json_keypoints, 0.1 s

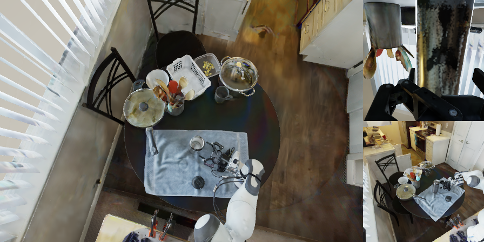R 635 -48 124, 22 98 2, -98 22 0, 89. Camera 474 24 1228, 25 9 -96, 30 -95 -1
{"arm": {"points": [609.4, -164.8, 121.8, 688.2, -59.3, 124.4, 582.2, -36.0, 124.2]}}

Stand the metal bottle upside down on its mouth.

{"arm": {"points": [620.1, -134.4, 116.4, 700.2, -29.9, 116.5, 594.8, -5.2, 116.5]}}
